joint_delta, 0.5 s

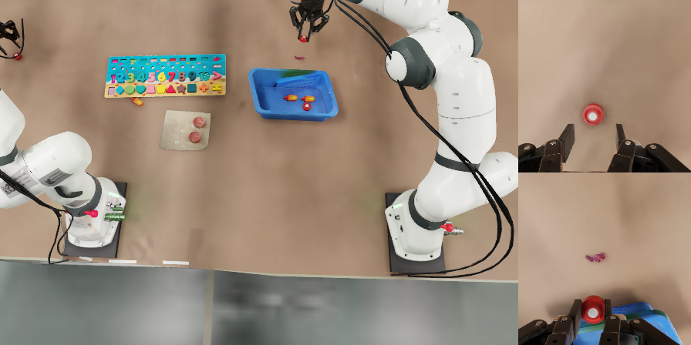R joints 24 49 6 -65 9 100 41, 590 -153 132, -33 9 -94, -27 -96 0, 29. L joints 35 41 1 -93 0 133 0, 557 928 57, -1 0 -100, 58 -81 0, 49. Camera -255 -27 1190, 30 1 -95, 4 -100 0

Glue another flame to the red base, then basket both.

R500500500500500500500471 L509503497500498507500499
